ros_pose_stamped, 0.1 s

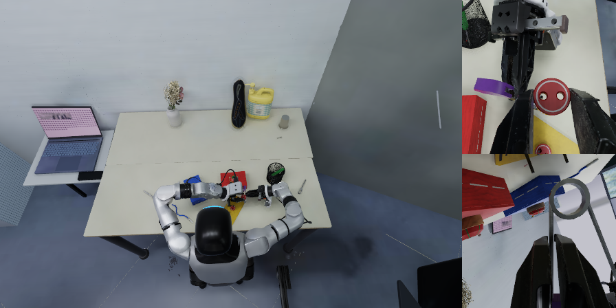R 276 -137 95, 8 92 -38, -91 22 34, 2. L 234 -108 167, 6 -78 -63, -100 -4 -4, 25. Camera -195 -49 1213, 54 -1 -84, -5 -100 -1
right_pose: {position: {x: 0.2763, y: -0.1370, z: 0.0949}, orientation: {x: -0.437, y: 0.706, z: 0.447, w: 0.332}}
right_gripper: {position: 0.0023}
left_pose: {position: {x: 0.2344, y: -0.1078, z: 0.1674}, orientation: {x: 0.646, y: -0.630, z: 0.323, w: 0.285}}
left_gripper: {position: 0.0250}

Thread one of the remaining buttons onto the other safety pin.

right_pose: {position: {x: 0.2762, y: -0.1370, z: 0.0949}, orientation: {x: -0.437, y: 0.706, z: 0.448, w: 0.331}}
right_gripper: {position: 0.0000}
left_pose: {position: {x: 0.2358, y: -0.1080, z: 0.1647}, orientation: {x: 0.645, y: -0.630, z: 0.325, w: 0.285}}
left_gripper: {position: 0.0000}
